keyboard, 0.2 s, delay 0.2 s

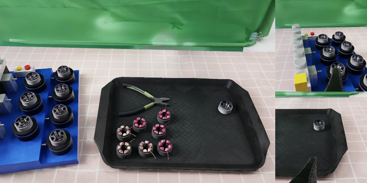R 322 383 158, -2 31 95, 100 0 2, 100. L -261 321 172, 6 23 97, 100 0 -6, 49. Camera 521, 2 73 68, 100 -2 0

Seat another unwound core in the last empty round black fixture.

esc
